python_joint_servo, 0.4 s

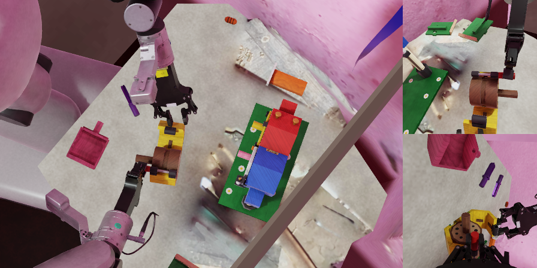R joints 52 69 -84 -108 -53 -40 -1, 296 -94 78, 0 80 -60, -8 59 80, 11. L joints 8 21 21 -124 33 39 -58, 334 33 73, 41 -59 -70, -91 -35 -24, 26. Camera 459 -202 1343, -5 17 -98, 96 29 0
right.servo_j([0.904, 1.209, -1.471, -1.878, -0.932, -0.704, -0.023])
right.gripper.move(0.011)
left.servo_j([0.135, 0.359, 0.372, -2.160, 0.582, 0.685, -1.018])
left.gripper.move(0.026)

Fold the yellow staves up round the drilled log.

right.gripper.move(0.000)
left.servo_j([0.107, 0.344, 0.405, -2.167, 0.604, 0.721, -1.028])
